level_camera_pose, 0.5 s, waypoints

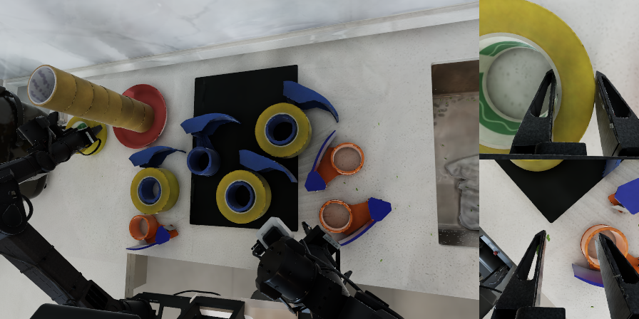R -88 561 -84, -36 87 35, 69 0 72, 42. L -740 679 194, -10 82 57, 98 -1 18, 29. Camera 719, -34 93 11, 94 34 0
R478640229464587535569500572042 L315670299490582557598499518029

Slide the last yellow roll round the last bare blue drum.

R478641228465587535569499572043 L324649289484579559596499527000
